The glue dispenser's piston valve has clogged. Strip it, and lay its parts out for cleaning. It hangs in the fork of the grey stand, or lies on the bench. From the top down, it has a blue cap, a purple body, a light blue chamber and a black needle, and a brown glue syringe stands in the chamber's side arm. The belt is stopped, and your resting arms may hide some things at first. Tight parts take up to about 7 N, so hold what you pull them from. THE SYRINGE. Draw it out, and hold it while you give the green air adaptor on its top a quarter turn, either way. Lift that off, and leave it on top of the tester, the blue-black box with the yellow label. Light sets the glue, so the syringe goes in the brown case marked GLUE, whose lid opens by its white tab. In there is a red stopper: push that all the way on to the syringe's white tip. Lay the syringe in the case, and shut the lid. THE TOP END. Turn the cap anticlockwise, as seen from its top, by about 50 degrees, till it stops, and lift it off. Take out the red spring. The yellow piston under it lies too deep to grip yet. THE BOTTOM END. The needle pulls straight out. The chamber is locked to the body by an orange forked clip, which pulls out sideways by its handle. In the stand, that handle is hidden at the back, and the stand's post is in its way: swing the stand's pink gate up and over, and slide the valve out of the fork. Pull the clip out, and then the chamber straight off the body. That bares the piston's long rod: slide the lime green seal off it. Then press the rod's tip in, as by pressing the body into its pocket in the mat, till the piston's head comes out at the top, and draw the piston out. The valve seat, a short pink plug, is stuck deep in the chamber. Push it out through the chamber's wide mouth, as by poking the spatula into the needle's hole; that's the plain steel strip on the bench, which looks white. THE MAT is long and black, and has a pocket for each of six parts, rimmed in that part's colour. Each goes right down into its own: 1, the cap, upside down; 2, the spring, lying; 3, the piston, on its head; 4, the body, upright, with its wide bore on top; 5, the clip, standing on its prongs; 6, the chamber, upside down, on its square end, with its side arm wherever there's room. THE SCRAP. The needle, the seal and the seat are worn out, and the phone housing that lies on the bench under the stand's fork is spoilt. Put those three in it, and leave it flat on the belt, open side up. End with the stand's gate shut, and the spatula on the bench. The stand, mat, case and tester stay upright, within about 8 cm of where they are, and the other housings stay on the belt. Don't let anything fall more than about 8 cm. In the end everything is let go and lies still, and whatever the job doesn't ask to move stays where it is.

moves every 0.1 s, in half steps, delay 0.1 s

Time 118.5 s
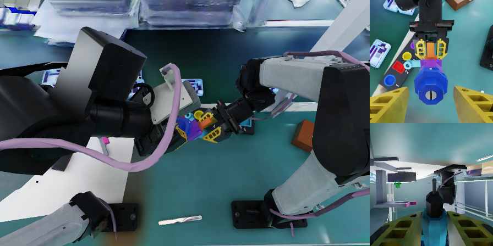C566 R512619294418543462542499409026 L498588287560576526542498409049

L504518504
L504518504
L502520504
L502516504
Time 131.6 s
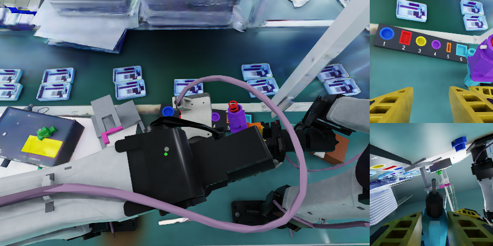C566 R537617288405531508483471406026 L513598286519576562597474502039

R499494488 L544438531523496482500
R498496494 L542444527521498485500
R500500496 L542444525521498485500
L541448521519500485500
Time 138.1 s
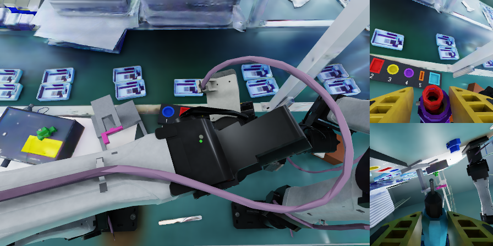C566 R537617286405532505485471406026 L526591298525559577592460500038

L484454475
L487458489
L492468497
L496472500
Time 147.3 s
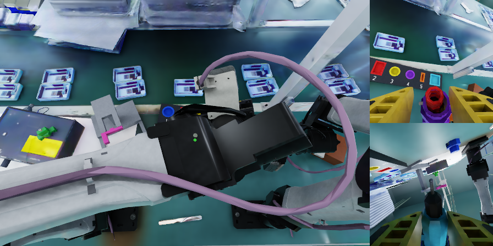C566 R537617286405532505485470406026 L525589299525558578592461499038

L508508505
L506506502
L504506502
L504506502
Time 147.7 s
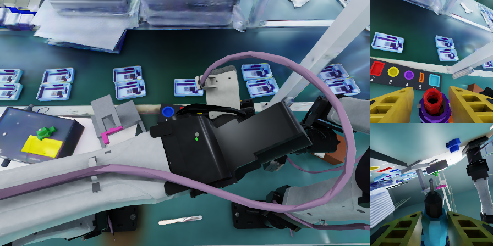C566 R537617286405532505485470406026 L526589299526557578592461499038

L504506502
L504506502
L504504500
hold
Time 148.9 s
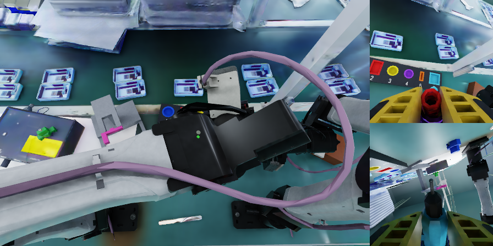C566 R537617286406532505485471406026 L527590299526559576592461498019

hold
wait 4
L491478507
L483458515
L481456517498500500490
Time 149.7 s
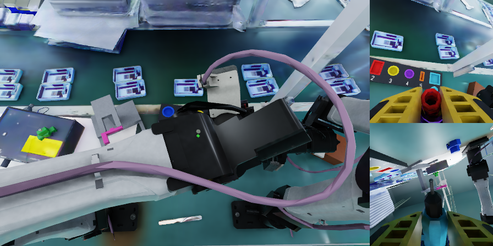C566 R537617286406532505485471406026 L526589300526559576592462498019

L481464513496502500490
L482482507488508503490
L482492505480512505490
L480498507470516504490
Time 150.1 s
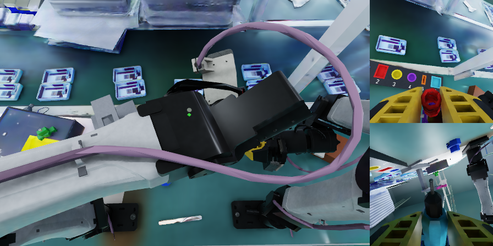C566 R537617286405532505485470406026 L523585303524563574593463501019

L477504508463520508490
L478520507457524511490
L480534505451526513490
L484552505449528515490
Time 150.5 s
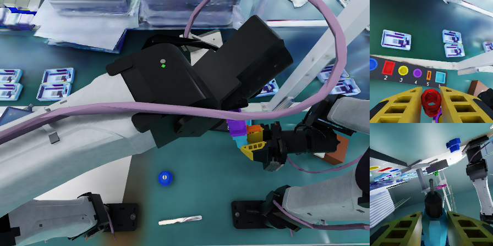C566 R537617286405532505485470406026 L519584308526574563593464503019

L484558505447530514490
L485564507447530514490
L489564509449532511490
L491570513449532509490
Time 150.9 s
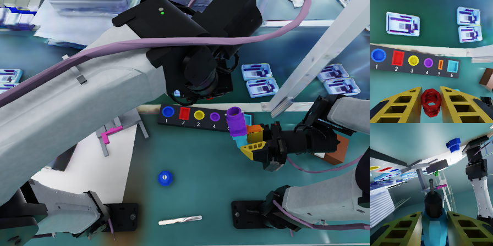C566 R537617286405532505485470406026 L514593314523590537596473504019

L491576515449530507490
L496554504462526501490
L496556504464524500490
L496556504464524500490
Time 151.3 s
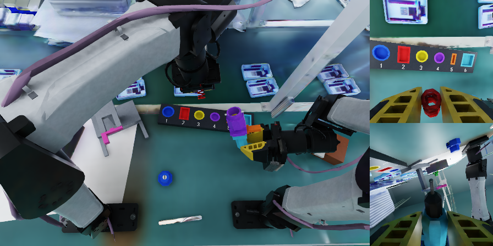C566 R537617286405532505485470406026 L511603319521596518598478501019

L497552510468520498490
L489568513466520500490
L485574509464520502490
L487566507466520500490
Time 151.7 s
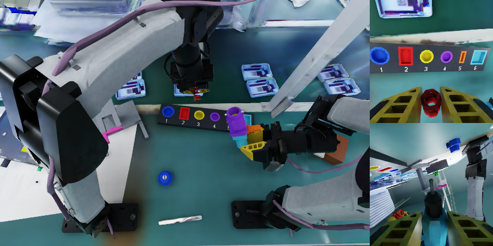C566 R537617286405532505485470406026 L509612323520598502598480498019

L484572505466518500490
L480572497466518500490
L482568495466518500490
L489548491474514500490
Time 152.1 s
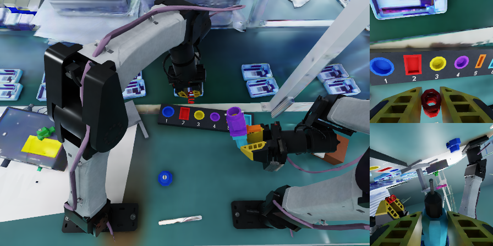C566 R537617286405532505485470406026 L505625327517597484598482494019

L491540487476514500490
L489532481476512498490
L489530481478510499490
L487532481478508501490
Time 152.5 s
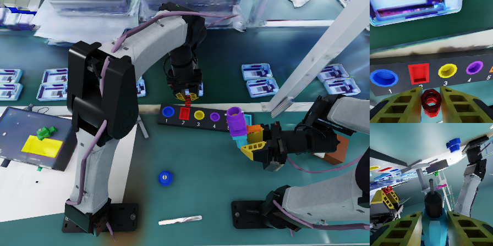C566 R537617286405532505485470406026 L504631328515596477598482491019

L489526479478506501490
L493522482480506499490
L493518480482504499490
L491518479482504499490
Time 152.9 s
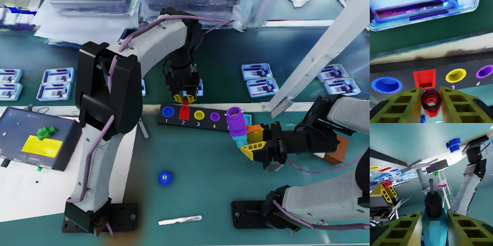C566 R537617286405532505485470406026 L502635328513595472598483489019

L491518479482504501490
L493518482482504501490
L495512480484502499490
L497508480486502499490
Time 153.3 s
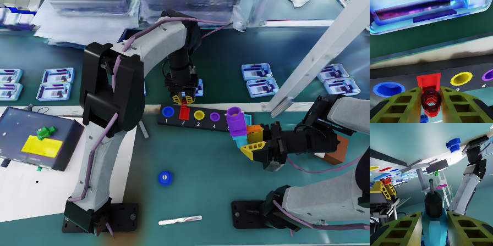C566 R537617286405532505485470406026 L501637328512594469598484488019

L497502478488500499490
L499502478488500499490
L499502480488500499490
L499502480488500499490
L499502482490500499490
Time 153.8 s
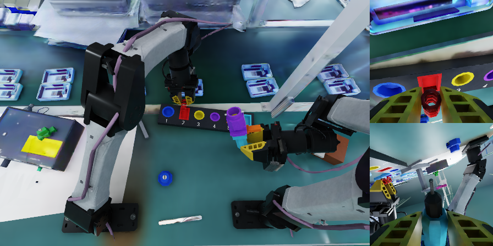C566 R537617286405532505485470406026 L501637327512594467598483488019

L499504486492500497490
L501504490
L498504494
L496504494
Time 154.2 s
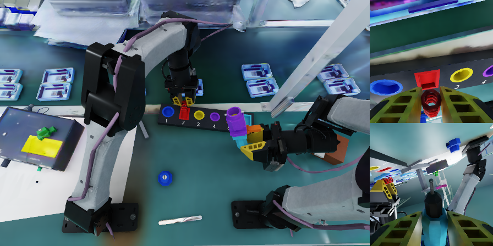C566 R537617286405532505485470406026 L502637326513593464598482488019

L496504496
L496504498
hold
hold
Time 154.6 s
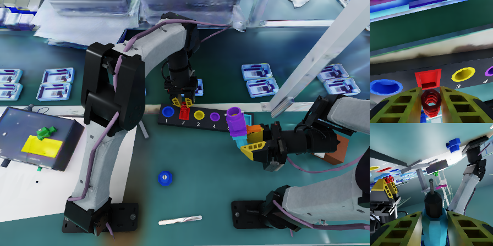C566 R537617286405532505485470406026 L501638326513592463598482489019

hold
L502506496501502508490
L503510492503502514490
L505514488505502518490
L503514488505502518490
L503516492505502514490
L500518500505500510490
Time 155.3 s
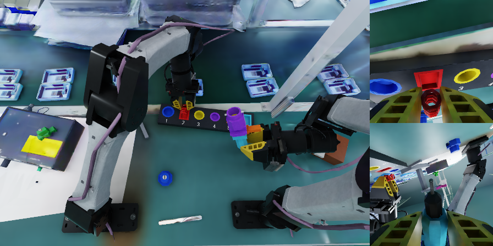C566 R537617286405532505485470406026 L501639324508592463598487488019

L500520506506500506490
L501516510508500507490
L503514512508500505490
L501510510508500505490
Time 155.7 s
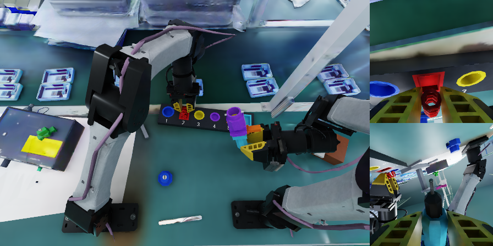C566 R537617286405532505485470406026 L501641323506592462599489487019

L501508510506498504490
L501506508506500504490
L503504510506500504490
L503504510506500502490
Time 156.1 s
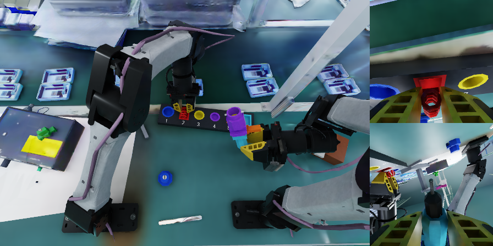C566 R537617286405532505485470406026 L501642323505593462599490487019

L503500508
L505498508
L506496506
L506496506
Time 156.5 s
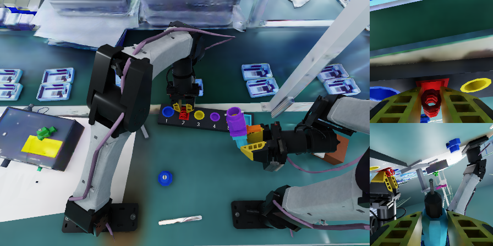C566 R537617286405532505485470406026 L501642323504593463599491488019

L506496504
L504496504
hold
hold
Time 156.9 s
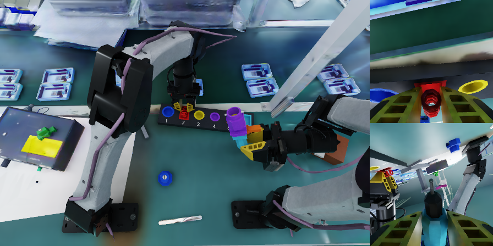C566 R537617286405532505485470406026 L501642324504594465599491487019

hold
L498498496
L498498496
L498500496
L498498496
hold
L498500496
L498500496
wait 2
L498500496
L498500496
L498500496
L498498496
L498498496
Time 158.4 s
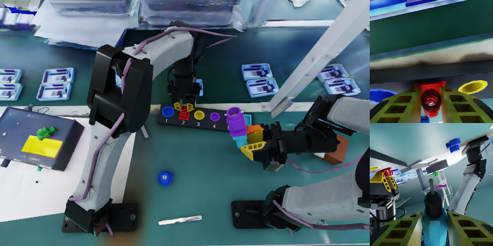C566 R537617286405532505485470406026 L501642324504594465599491487019

L498498496
L498498496500500500514
L500498496500500500510
L502472498502500498508
L500448498504502498500
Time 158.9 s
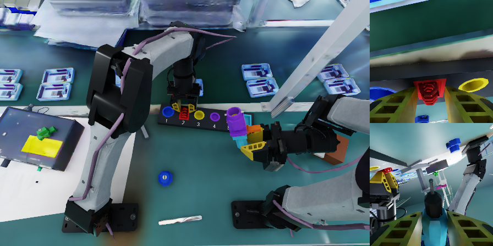C566 R537617286405532505485470406026 L501642323504593464599491487029

L504442494509506493500
L510436495513512487500
L517436491522520477500
L521444487526526472500
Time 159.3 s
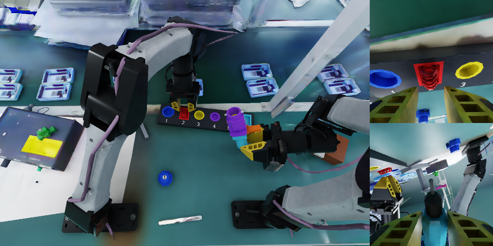C566 R537617286405532505485470406026 L501637321505594465598489485028

L527450488528530466500
L536450496535532460500
L542450501537534456529
L542448499537534456529
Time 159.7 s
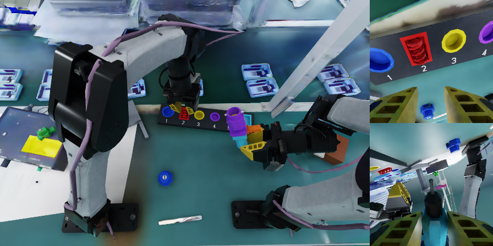C566 R537617286405532505485470406026 L502629315514596474593478469041

L544446501537536454517
L546446501537536454500
L546444499537536454500
L546444499537536454500
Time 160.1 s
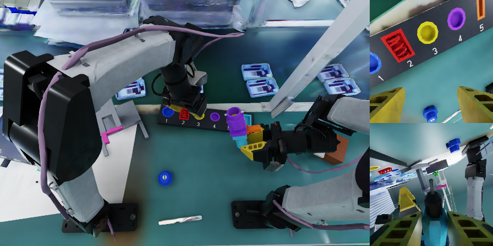C566 R537617286405532505485470406026 L504623312525595483583469454057

L546442497537538454500
L546440497539538455500
L548438495539538455500
L547436493539538455500
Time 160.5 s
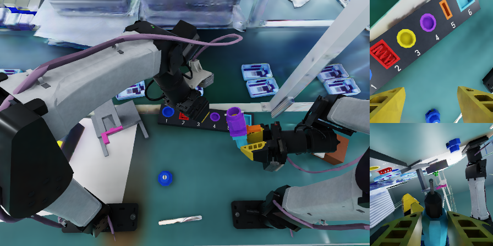C566 R537617286405532505485470406026 L507617308539592490569464437057

L549434493537538452500
L546432495537538452500
L549432493537538452500
L547430491539540453500
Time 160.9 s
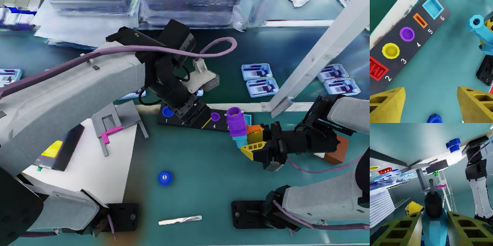C566 R537617286405532505485470406026 L510611303553585494551462423057

L547430489539540453500
L547426487539540451500
R498500502502496500490 L545426487539540451500
R496500504504494498490 L545426487539538451500
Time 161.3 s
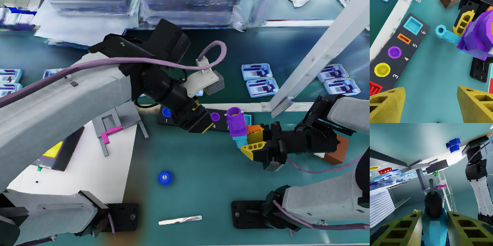C566 R537617286405532505485470406026 L513605299565575494532466412057

R496500506504494498490 L539436493533530460500
R493500510506490498490 L536440494531528462500
R493502512506488498490 L534442496530526466500
R495502514508488499490 L532444494528526466500
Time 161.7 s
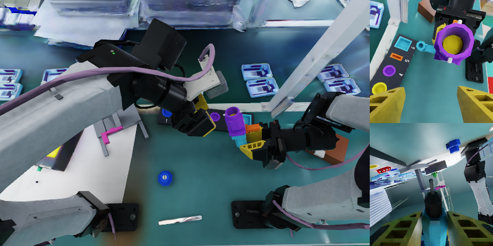C566 R536616287406533503488472405026 L516599297574566493516472405057

R495502512508490501490 L528446496526522470500
R495504512510488499490 L526454500522518473500
R493504514510486499490 L522462503517512479500
R493502516512484499490 L520466505515510483500
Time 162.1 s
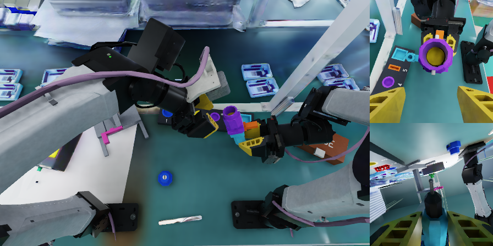C566 R536617289406533498493476403026 L518596295579561491507477403057

R493502518512484499490 L518468507513508485500
R493502514510486499490 L518468507513508485500
R495502508506492498490 L518468507513506485500
L516472507511506487500
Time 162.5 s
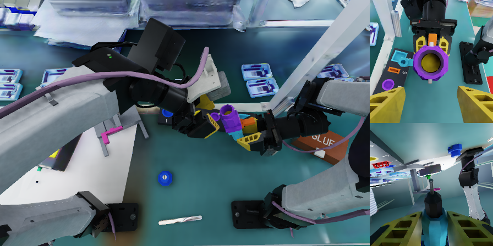C566 R535617292406534494500482402026 L519596295580560491505478403057

L512476507509504489500
L506482506507502492500
L504488504504500496500
L500492504
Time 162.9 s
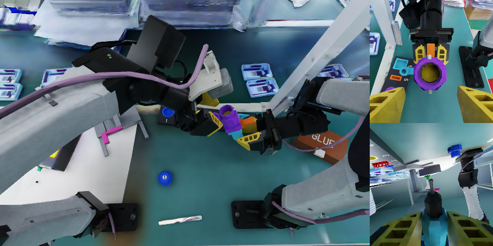C566 R535617292406534493501482402026 L520593295582556491502481402057

L500496504
L500498504
hold
hold
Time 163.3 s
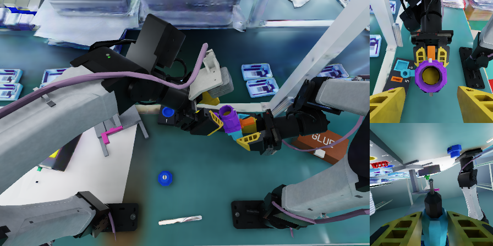C566 R534617291406535493501482402026 L521592296583555491501482402057

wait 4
L510510501500502498500
L520514499498504496500
L526518500498504496500
L526526498496504498500
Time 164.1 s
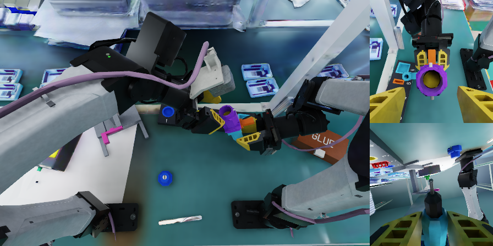C566 R535617292406535493501483402026 L522591296584554492500484401057

L524530498494502500500
L520532497494500502500
L518534495492500501500
L516538495492500503500
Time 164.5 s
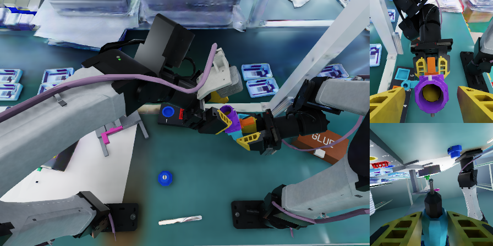C566 R535617292406535493501483402026 L526591296585552491498486401057

L514542497492498505500
L508540499492498505500
L504536498494498506500
L500534500494496506500
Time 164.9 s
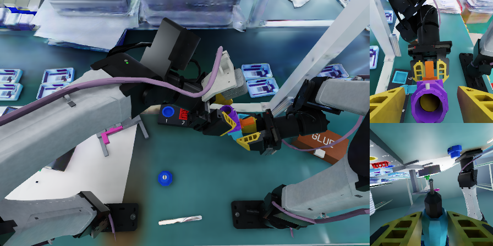C566 R535617292406535493501483402026 L528592295585551490497485401057

L500534500494496506500
L498534500493496508500
L498534500493498508500
L498528500496498506500
